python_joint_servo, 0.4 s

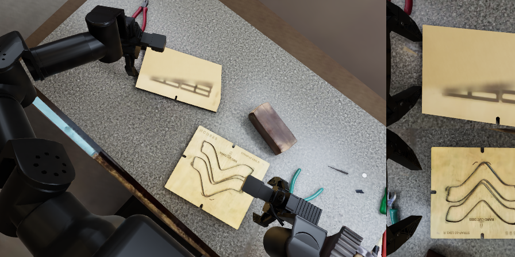R joints -43 -51 69 -129 29 55 85, 334 -157 35, -2 9 -100, 97 25 0, 103. L joints -33 71 -46 -90 2 41 -64, 401 508 -5, 2 -3 -100, -86 -51 0, 103. Camera 204 34 930, 16 15 -98, 69 -72 0
right.servo_j([-0.747, -0.897, 1.196, -2.247, 0.512, 0.961, 1.481])
right.gripper.move(0.103)
left.servo_j([-0.570, 1.244, -0.804, -1.564, 0.031, 0.717, -1.119])
left.gripper.move(0.103)

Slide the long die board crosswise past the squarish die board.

right.servo_j([-0.779, -0.905, 1.228, -2.251, 0.478, 0.974, 1.455])
left.servo_j([-0.744, 1.052, -0.861, -1.320, -0.123, 0.459, -1.248])
